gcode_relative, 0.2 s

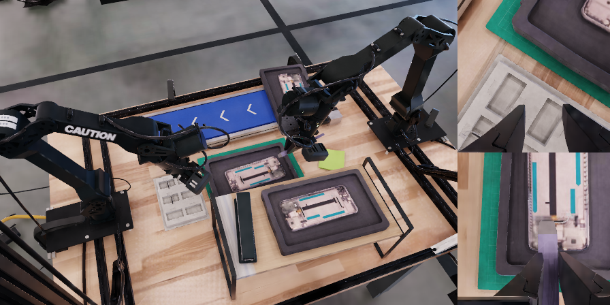R -29 -58 136, 3 35 -94, 100 3 4, 9. L 12 215 95, 21 -34 -91, -86 -52 -1, 23. Camera -526 279 894, 57 -19 -80, -32 -95 0

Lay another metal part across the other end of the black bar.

T1 G91 G1 X-0.5 Y-30.8 Z-1.5 A2.9 B0.4 C-0.1 S0.0
T2 G91 G1 X0.0 Y0.0 Z0.0 A0.0 B0.0 C0.0 S23.7
